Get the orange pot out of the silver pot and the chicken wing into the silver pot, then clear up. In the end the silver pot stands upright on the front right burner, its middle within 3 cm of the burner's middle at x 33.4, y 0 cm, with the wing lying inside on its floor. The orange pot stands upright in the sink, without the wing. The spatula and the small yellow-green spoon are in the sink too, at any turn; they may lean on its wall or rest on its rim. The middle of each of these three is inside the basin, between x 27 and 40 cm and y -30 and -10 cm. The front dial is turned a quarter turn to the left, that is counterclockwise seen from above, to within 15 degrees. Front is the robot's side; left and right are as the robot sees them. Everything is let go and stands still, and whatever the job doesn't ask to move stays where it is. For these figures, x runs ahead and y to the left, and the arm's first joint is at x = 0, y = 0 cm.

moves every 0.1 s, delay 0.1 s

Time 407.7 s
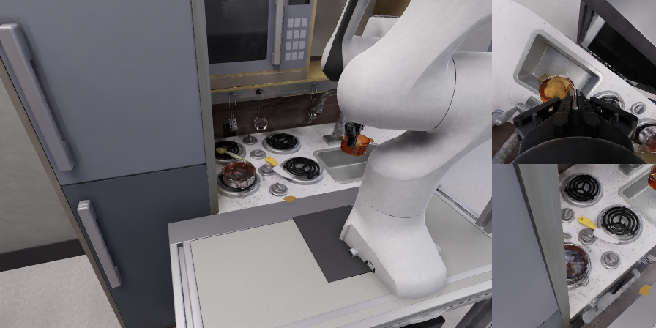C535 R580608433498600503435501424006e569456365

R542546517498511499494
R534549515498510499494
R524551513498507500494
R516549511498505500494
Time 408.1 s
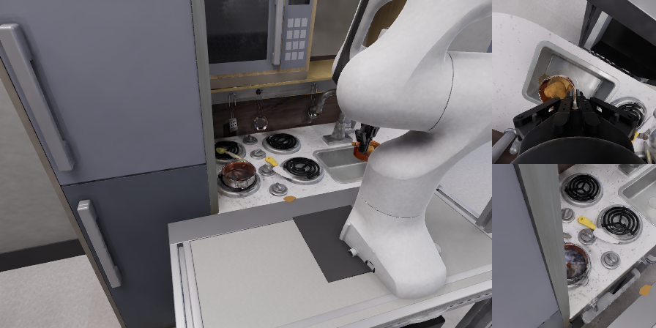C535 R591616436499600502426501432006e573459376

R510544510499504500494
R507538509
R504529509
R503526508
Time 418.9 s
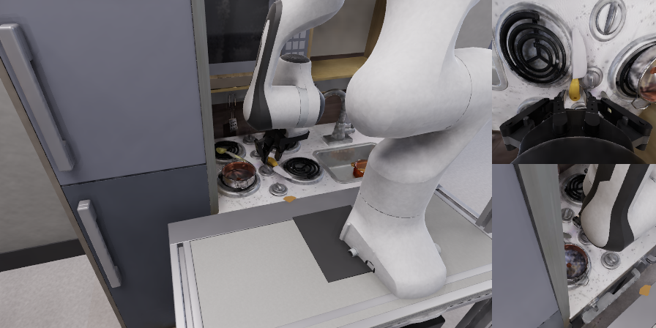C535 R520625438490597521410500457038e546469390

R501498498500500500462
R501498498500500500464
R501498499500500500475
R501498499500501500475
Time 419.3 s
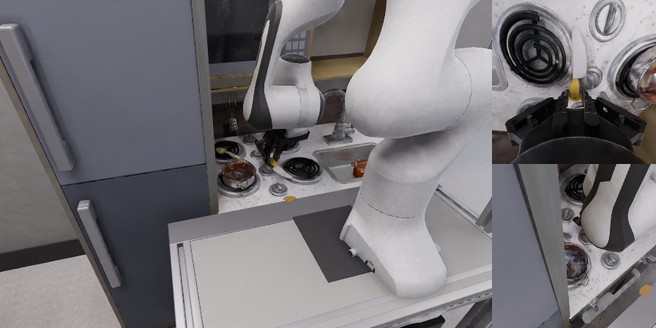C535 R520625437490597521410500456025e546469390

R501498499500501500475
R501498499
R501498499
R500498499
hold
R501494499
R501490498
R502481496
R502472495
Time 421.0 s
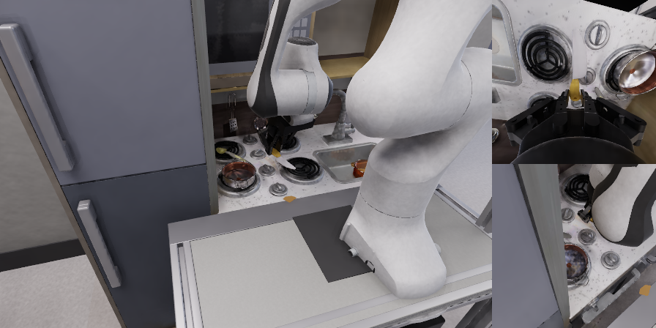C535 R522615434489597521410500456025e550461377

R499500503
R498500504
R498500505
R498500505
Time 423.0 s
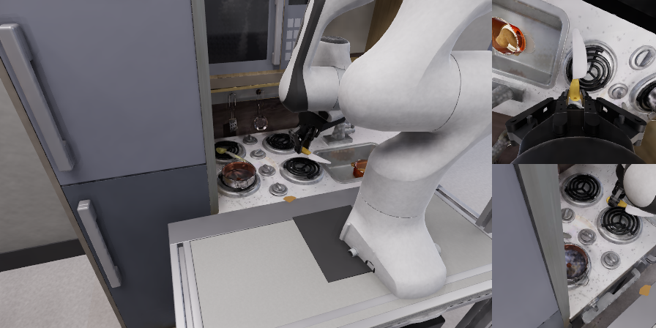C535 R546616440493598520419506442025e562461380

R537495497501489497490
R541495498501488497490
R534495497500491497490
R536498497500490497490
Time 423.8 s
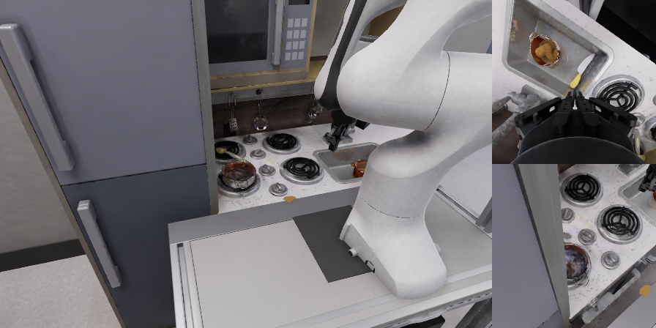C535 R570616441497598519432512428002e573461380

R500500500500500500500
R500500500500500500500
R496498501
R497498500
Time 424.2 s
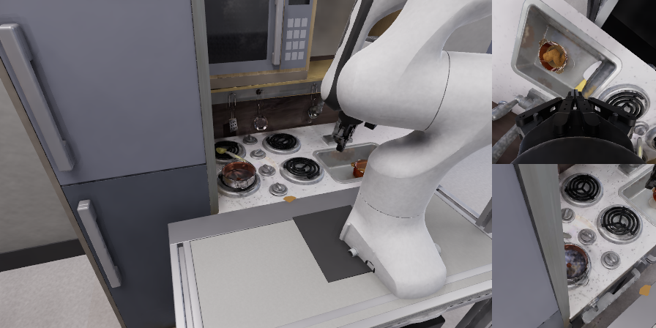C535 R575616441498598519434513426001e574461380

R497498500
R497498500
R497498500
R497500499499502502499
R497501499498504503499
R498505499496508506514
R499507500494511509500
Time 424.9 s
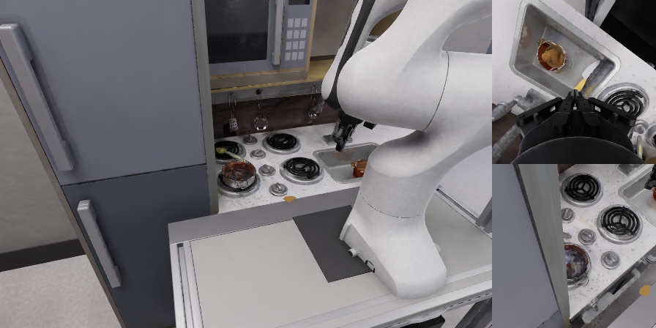C535 R574617441497598518432511427002e576461379

R500511500491514512507
R500515502490516514495
R497519504490518516500
R493522506490519518500
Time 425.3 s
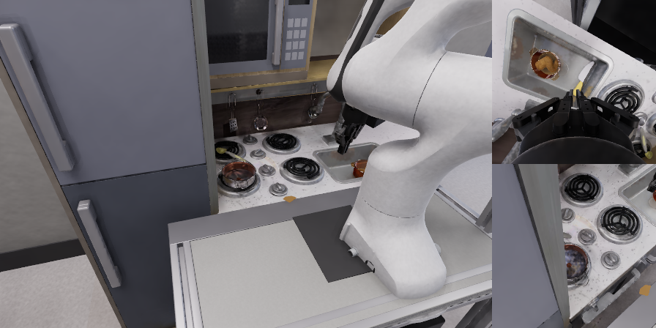C535 R576618439492599509423500436009e583461377

R488523506490520519514
R486523507490520519514
R486524508489521519513
R486525508489521519500
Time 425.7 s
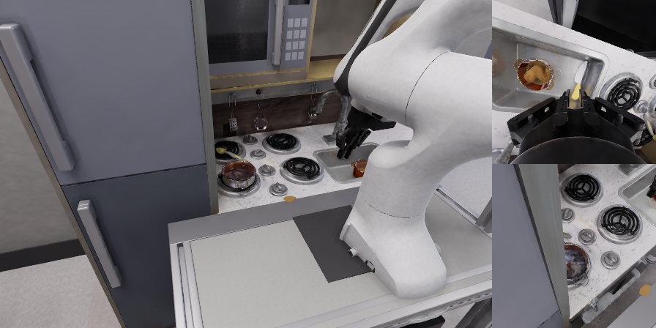C535 R577623438479598501414482452022e594466380

R485525508492517516500
R484524509495513513500
R485522507497509510500
R486519506498507507500
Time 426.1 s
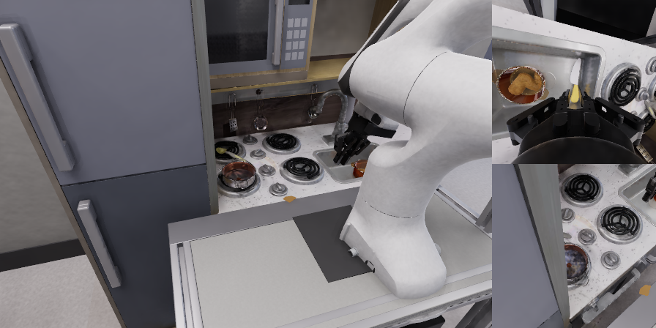C535 R575628438468595496412468466022e604472383

R489517506498506506500
R490515506499505504500
R490515507500504503500
R489515507500504502500
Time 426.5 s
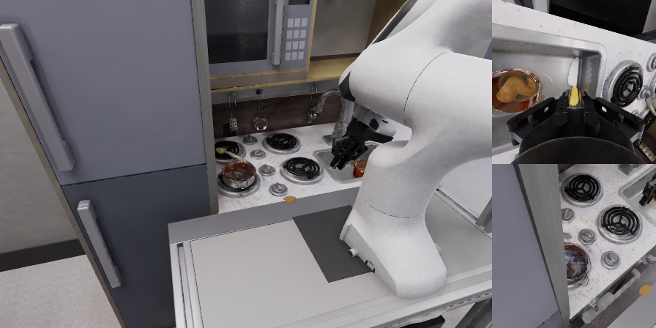C535 R574632438464593495412464469022e607476385

R490513507501504502500
R491511508501504502500
R493508508502504502500
R494507508502504502500
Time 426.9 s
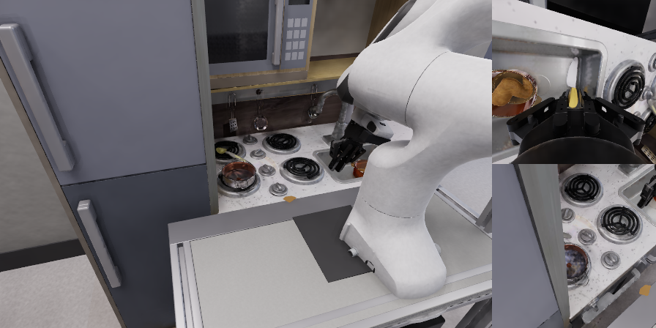C535 R572634438464593494412463470022e607477387

R495507508502504502500
R495507508502504502500
R494506506502503502500
R495505504
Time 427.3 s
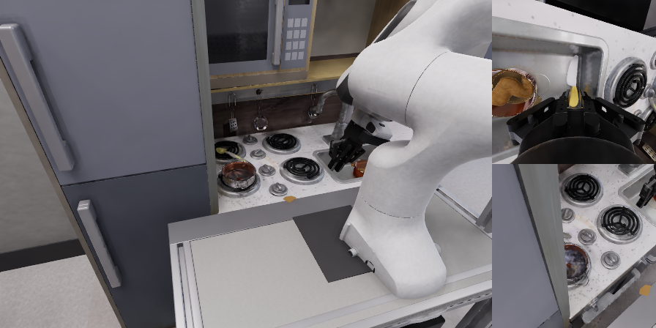C535 R572634439463593496412463471022e608478388

R497503502
hold
hold
R502498500
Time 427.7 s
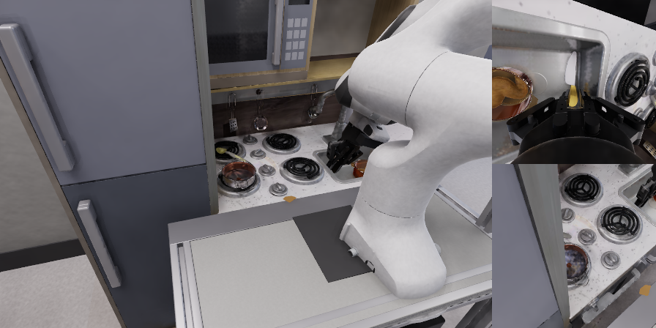C535 R571636440461592497412462472022e610481389

R502498500
R501498499
R501498499
R501498499
R501498499
R501498499
R501498499
R501501498499499500500
R501504497
R501504497
R500506496498500501500
R500508496498500502500
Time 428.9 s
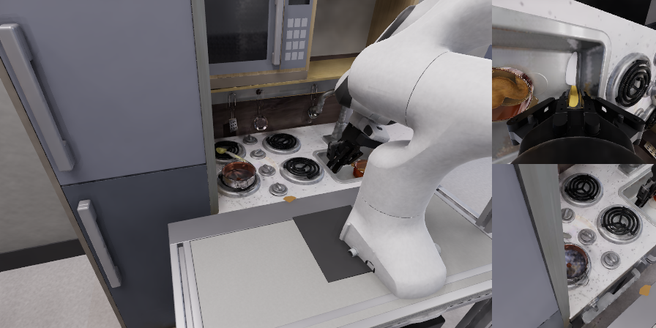C535 R571636440462592497412462472022e610481389

R499508497498500502500
R498507498498499503500
R497506499498499503500
R497506499498499503500
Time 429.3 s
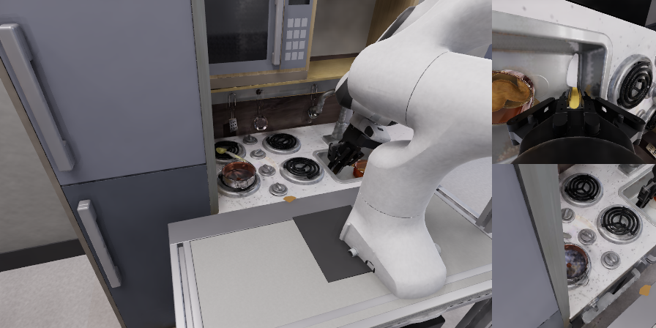C535 R572637439462592496411462473022e609481389

R497506500499499503500
R497506500499499503500
R497506500
R498505500
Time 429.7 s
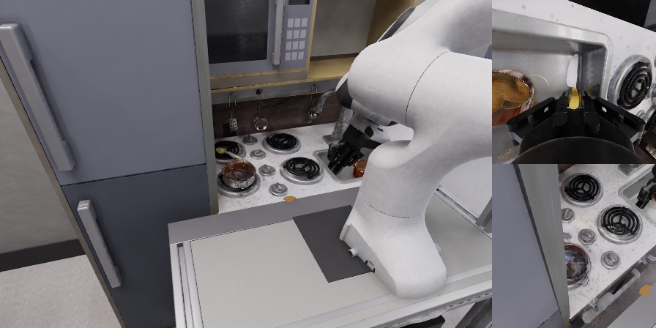C535 R571637439461592495412461473022e610482390

R499503500
hold
hold
R501497500
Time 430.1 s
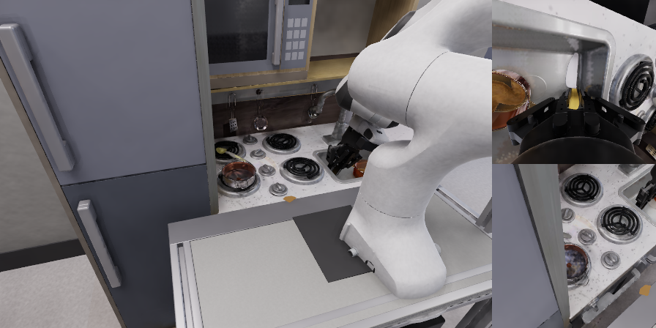C535 R570639439459591494413459473022e611483390

R501497499
R501497499
R501497499
R500497499
R499497499
R499497499
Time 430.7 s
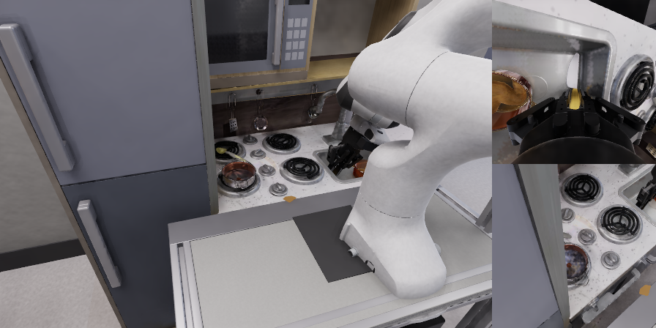C535 R571639439459591495413459473022e612483390

R499498499
R500498499
R501498498
R501498498
R500500498
R498501499
R497502499
R497503498
R496505499
R496506499
R496506500
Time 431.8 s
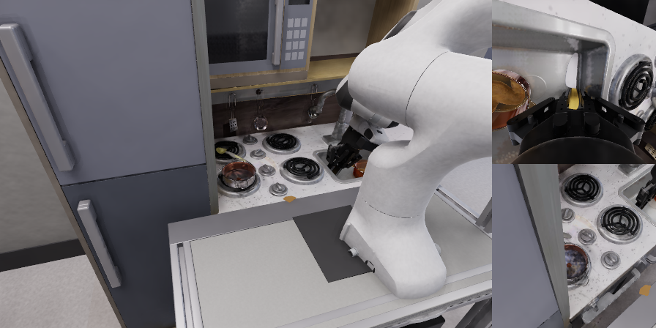C535 R570639439459591495413459473022e612483390

R497506500
R497506500
R498506500
R498506500
R498505500
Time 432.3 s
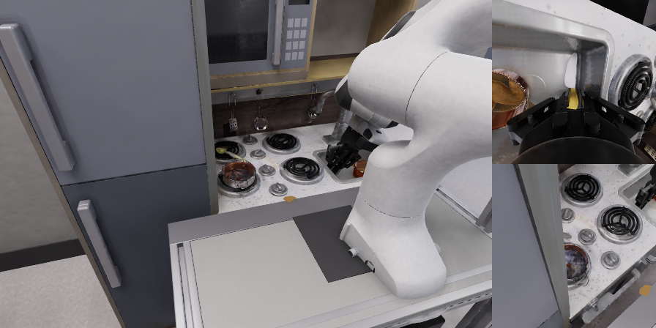C535 R570639439459591494413459472022e611483390

R499505501
R499504502
R499503502
R498502501
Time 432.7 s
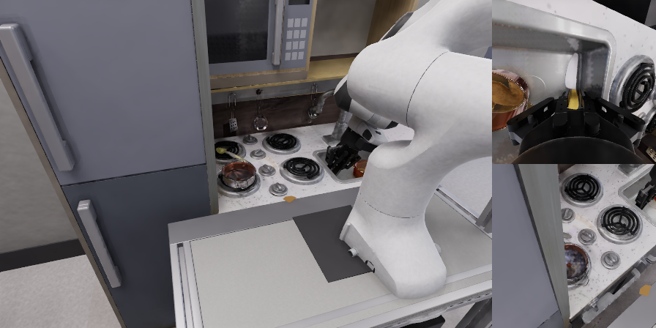C535 R570640439460591494413460472022e611484391

R498502501
R498501500
hold
hold
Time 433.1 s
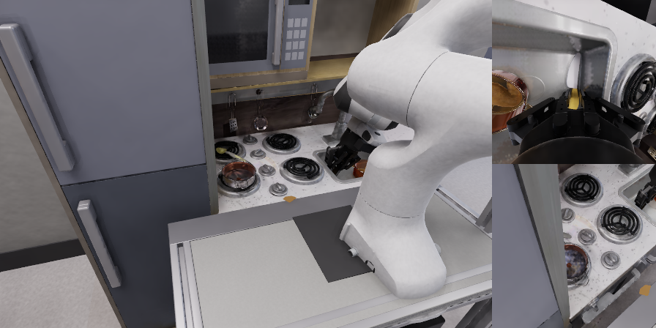C535 R570640439460591495413460473022e611484392

hold
R500500501499501499500
R500500501499501498500
R500500501498501497500
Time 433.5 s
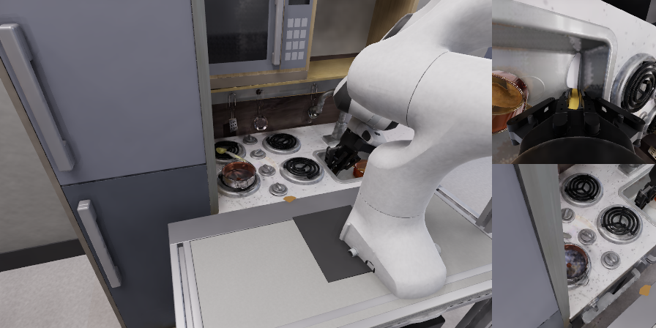C535 R569640439460591495412460473022e611484392

R500500501498501496500
R500499501498500495500
R501498500498500495500
R501497500498500496500
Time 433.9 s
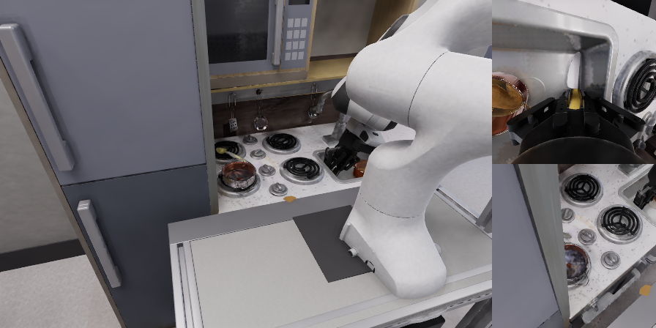C535 R570641439462592494411462475022e609484393

R500497500499500497500
R500497500
R500497500
R500497500
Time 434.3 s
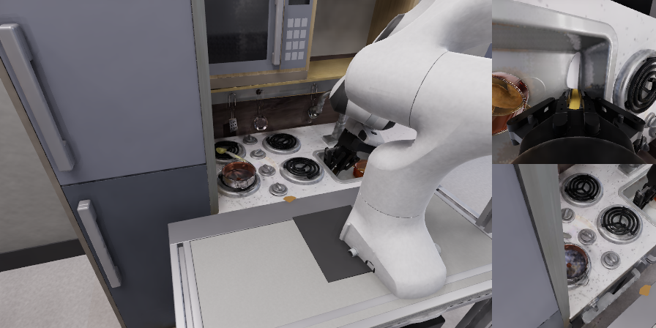C535 R570641439464593494410463476022e607484394

R500497500
R500497500
R500497500
R500497499
R500497499
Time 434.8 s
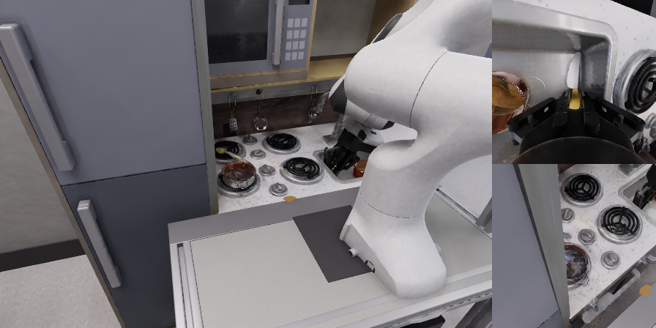C535 R570641439465593493410464476022e606483395

R500497499
R500497499
R500497499
R500497499500500500478
R500497499500500500478
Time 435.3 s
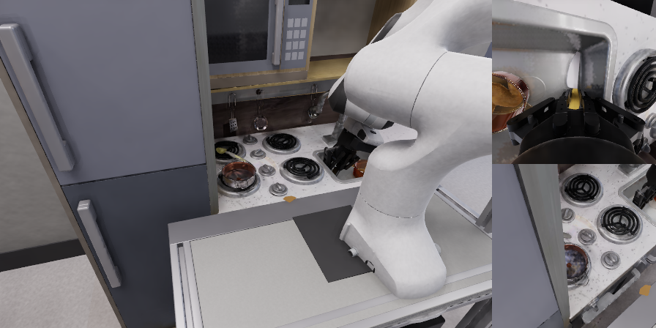C535 R570641439465593493410464476021e606483395

R501498499500500500479
R499499497499499501490
R499502497499500501491
R499503498499500501491
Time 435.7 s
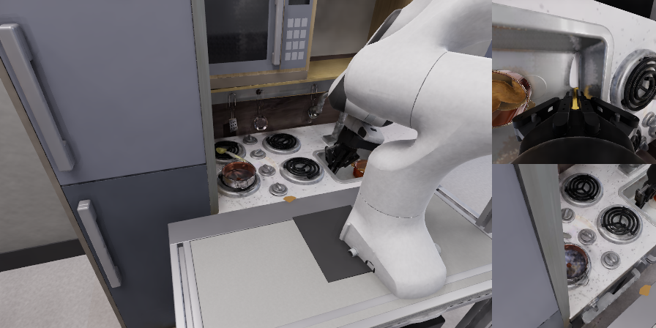C535 R570639439466594494409466476009e605481394

R499503498499500501491
R499503498
R499503498
R499503498
R499503498
R500502497
R501501497
R503497496
R505494495
R507489496
R509483498
R510482499
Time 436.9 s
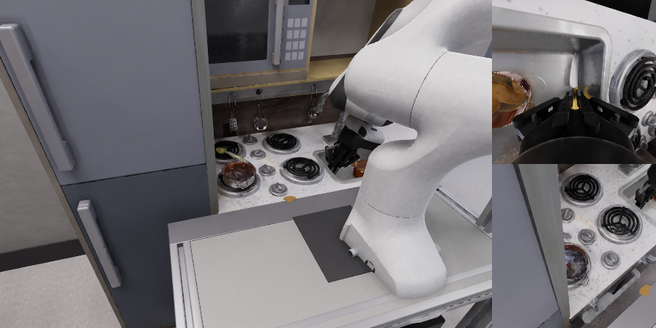C535 R570639439465594493409465477008e605481393

R512482500
R511486500
R510490500
R509493499
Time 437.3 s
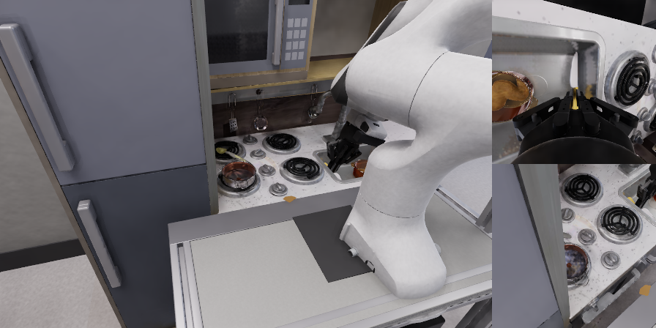C535 R571635439465593493409464477007e604478391

R508494499
R508495500
R508495500
R508495500
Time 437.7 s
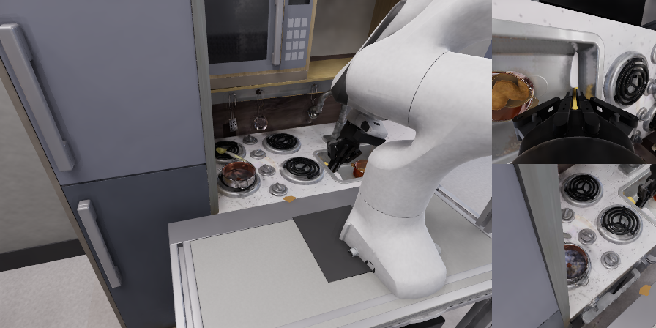C535 R571635439465593493409464477007e604478390

R506496500
R503498500
hold
R498501499
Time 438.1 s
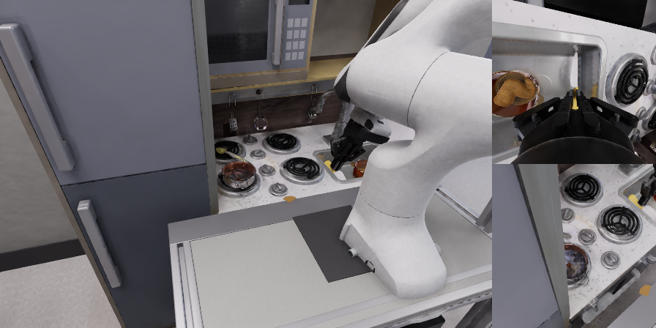C535 R573633439465594493410465476007e604477389

R498501499
R499501499
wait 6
R500504499
R500506500
R501508500
R502511500
R503512501
R504513501
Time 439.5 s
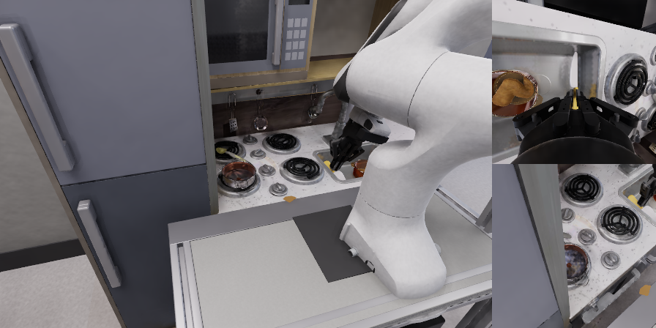C535 R573634439466594493410465476004e604477389

R503512503
R501510506
R499509507501500501518
R499509508501500501518
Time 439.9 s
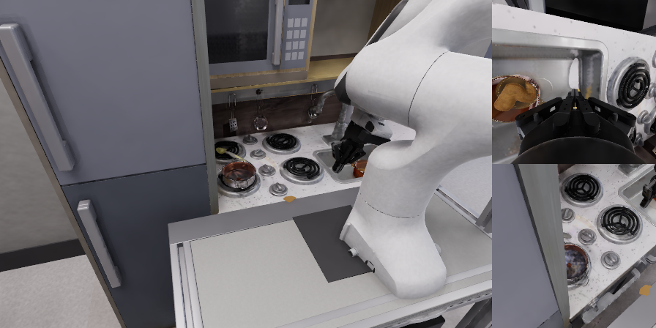C535 R574635438466594492409465476002e604477390

R499509508501500501518
R500508508501500501506
R500507509
R501505508
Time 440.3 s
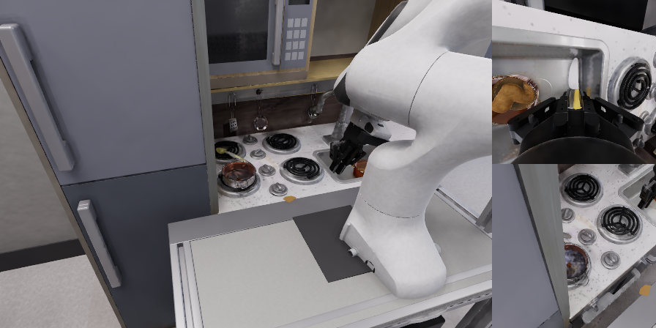C535 R573636438466593491410464476020e604478390

R501503506
R501500503
hold
R501498499
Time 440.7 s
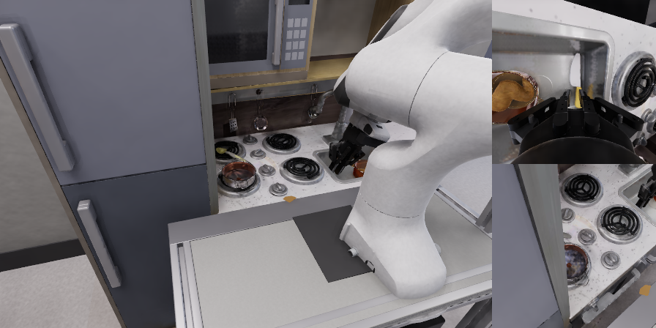C535 R573637440465593493410464476020e606480392

R501498498
R501498498
R501498498
R501498498
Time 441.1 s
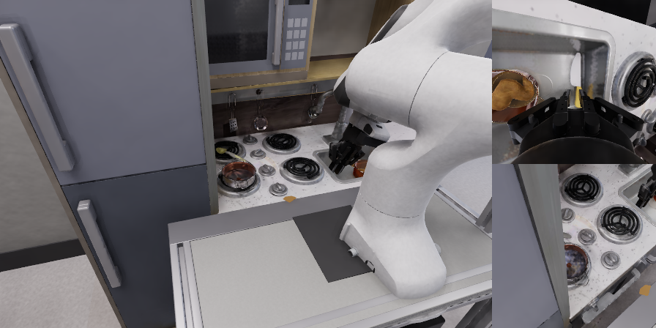C535 R573637440465593493410464475020e606480392

R501498498
R501498498
R501498498
R501498498
R501498498
R501498498
R501498498
R501498498
R501498498
R500498499
R500498499
hold
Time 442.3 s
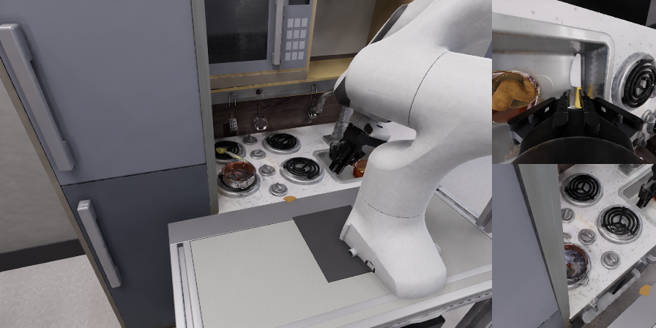C535 R574637440465593492410464476020e605480391

hold
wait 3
R501495501
R503489502
R503478501504497496500
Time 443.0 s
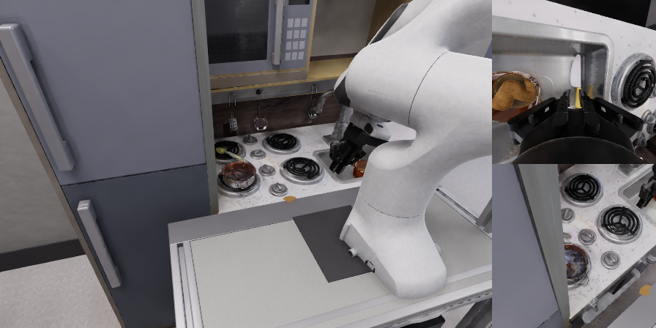C535 R574637439466594493410465476020e605478391

R503467498507494491500
R500462494510490486500
R498460491512488482500
R492461488512487480500
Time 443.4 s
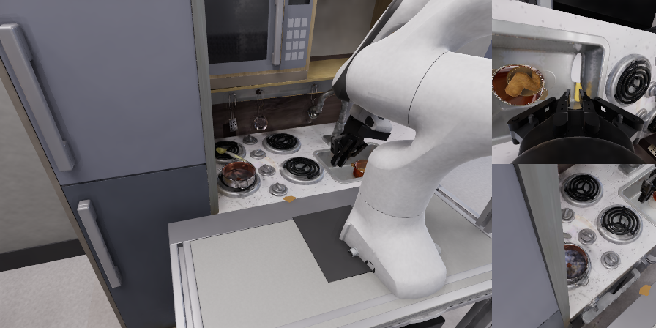C535 R575630441473596498409474469020e599472387

R487461488512487480500
R482466488509489482500
R479469488507490484500
R475474489505492487508
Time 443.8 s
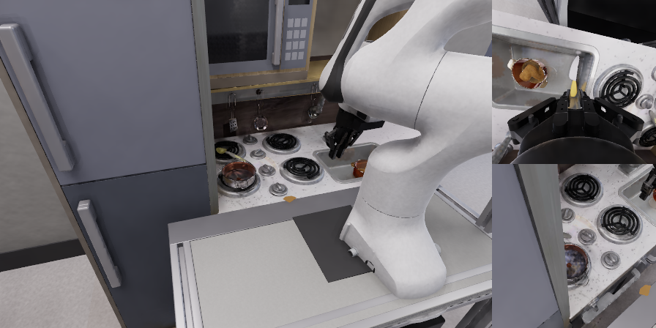C535 R570620437490599507411494456020e581462380

R472477490504493490508
R466481490502495492508
R462484488499496494500
R461487486497497494500
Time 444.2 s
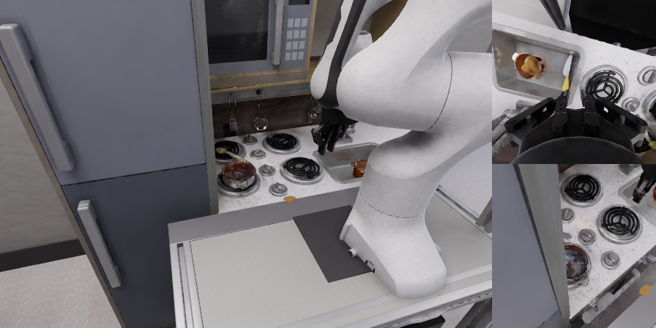C535 R560614434500599510414505449028e568458373

R474490490497497495500
R474491491497498496500
R471491490497498496500
R463491487496498496500
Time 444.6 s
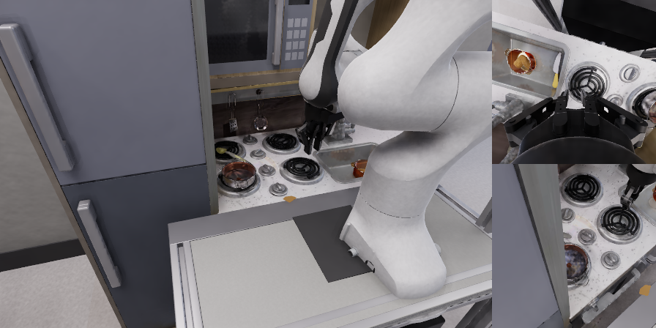C535 R549611431503600509416507447028e563456367

R468492489496498497500
R465492490496498498500
R463491490497499499500
R458491489496499499500
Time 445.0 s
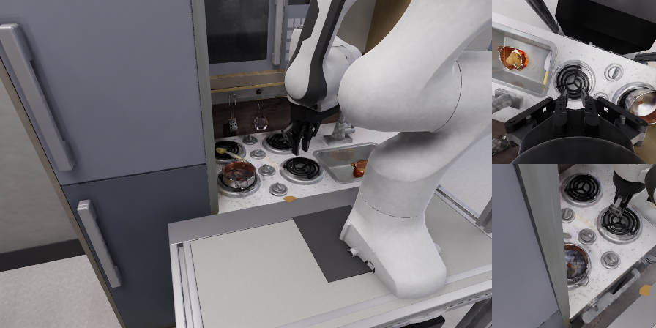C535 R539610426505600507418508444028e560455364

R465493492497499499500
R462493492497499500500
R460494491496499501500
R455494489496499502500
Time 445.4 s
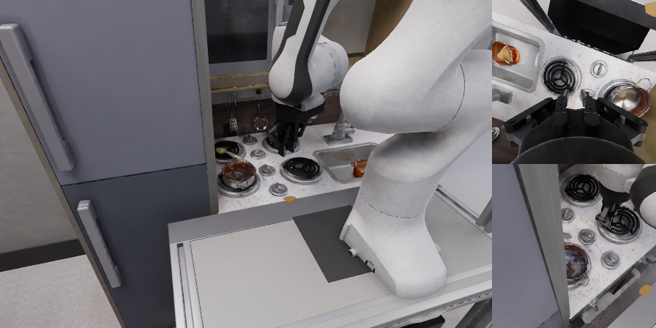C535 R529608423505600506419507442028e558455361

R462494492496499501500
R462495491496499501500
R464497492496499502500
R464498491496499502500
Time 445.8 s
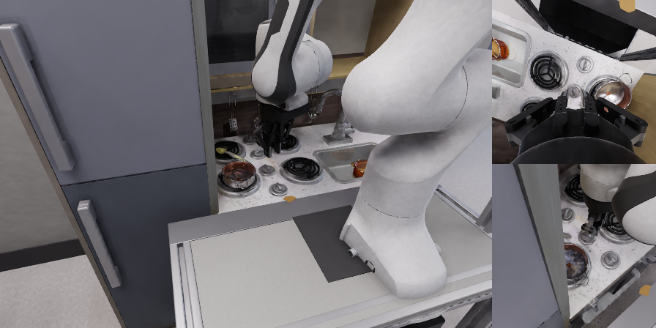C535 R518607420504600505420506440028e556455359

R466499491496500502500
R470500492495500501500
R474501494495500501500
R479505496495501501500
